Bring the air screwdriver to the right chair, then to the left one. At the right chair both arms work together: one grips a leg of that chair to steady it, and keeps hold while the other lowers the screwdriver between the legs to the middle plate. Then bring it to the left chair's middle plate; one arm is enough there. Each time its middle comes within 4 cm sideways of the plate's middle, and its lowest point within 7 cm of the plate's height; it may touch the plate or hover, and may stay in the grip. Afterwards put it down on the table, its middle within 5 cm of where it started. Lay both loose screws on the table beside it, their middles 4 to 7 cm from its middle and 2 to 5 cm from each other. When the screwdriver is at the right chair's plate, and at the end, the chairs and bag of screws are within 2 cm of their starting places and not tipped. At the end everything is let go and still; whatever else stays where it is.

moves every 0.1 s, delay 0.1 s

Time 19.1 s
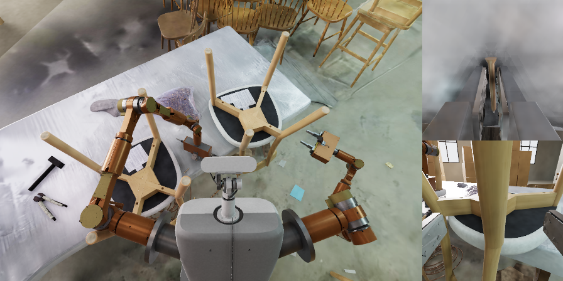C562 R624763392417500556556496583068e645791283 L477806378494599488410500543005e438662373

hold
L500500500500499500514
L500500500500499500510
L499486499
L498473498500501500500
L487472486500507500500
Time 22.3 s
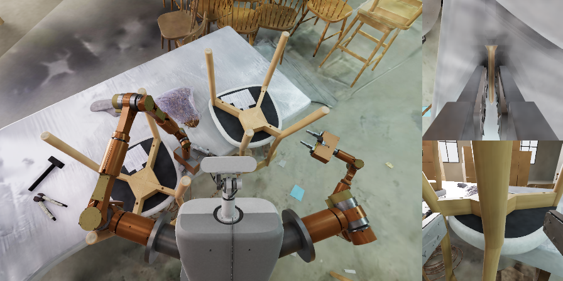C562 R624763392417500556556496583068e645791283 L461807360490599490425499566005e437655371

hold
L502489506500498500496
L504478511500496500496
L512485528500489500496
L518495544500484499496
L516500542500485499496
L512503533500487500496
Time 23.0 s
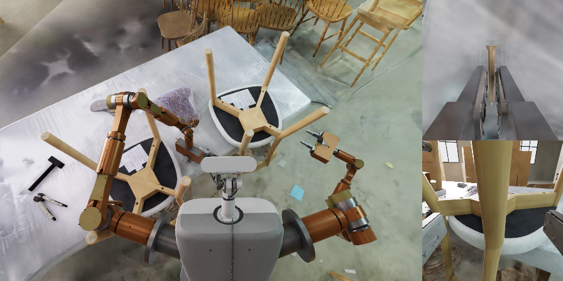C562 R624763392417500556556496583068e645791283 L467801375493599489415499552005e432655372

L508509521500492500496
L503513507499497500496
L501512502
L500509500
L500504500
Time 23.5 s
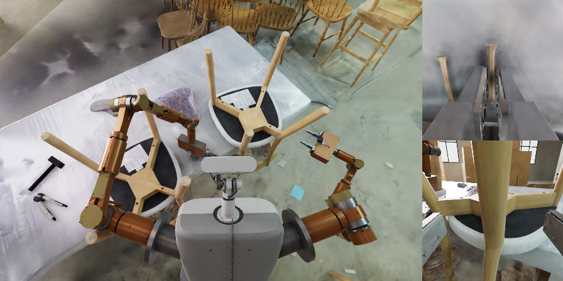C562 R624763392417500556556496583068e645791283 L469806382494599488410500543005e431662375

hold
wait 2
L501500500500499500514
L501500499500499500511
L500487499
L500475500
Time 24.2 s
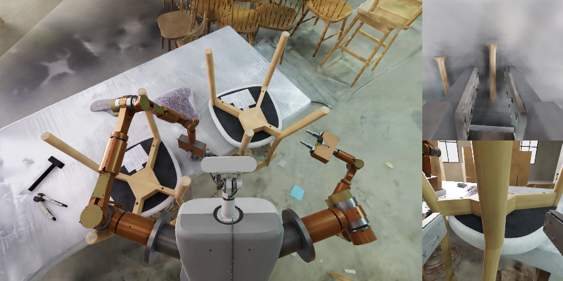C562 R624763392417500556556496583068e645791283 L469806382494599487410500543016e431661375

L501464501500500500516
L500456502500500500516
L501455501501500500523
L501456501501500500519
L501465501500500500513
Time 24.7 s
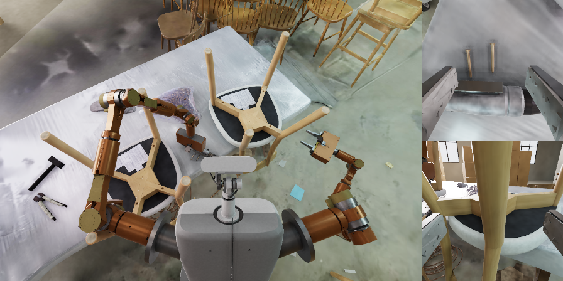C562 R624763392417500556556496583068e645791283 L469786382494599488410500543049e427647370

L501474502501499500509
L501487500
L500497500
hold
hold
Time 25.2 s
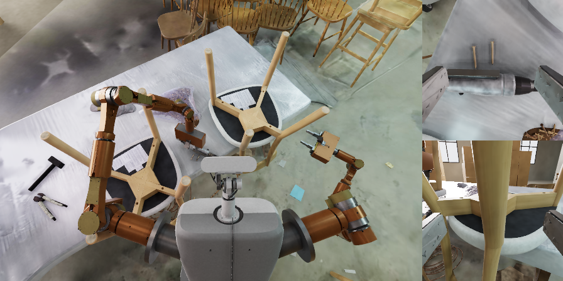C562 R624763392417500556556496583068e645791283 L470776382494599488410499543059e425640366

hold
hold
hold
hold
hold
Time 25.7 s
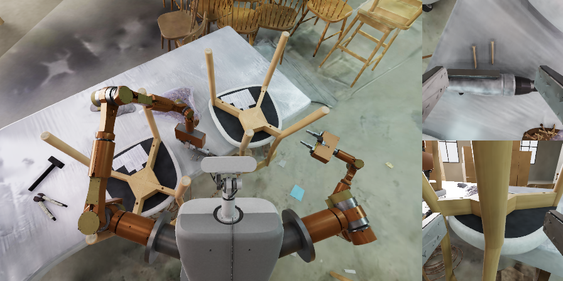C562 R624763392417500556556496583068e645791283 L470776382494599488410499543059e425640366

hold
hold
hold
hold
hold
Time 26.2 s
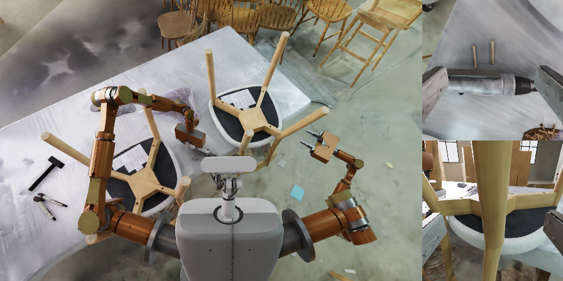C562 R624763392417500556556496583068e645791283 L470776382494599488410499543059e425640366

done
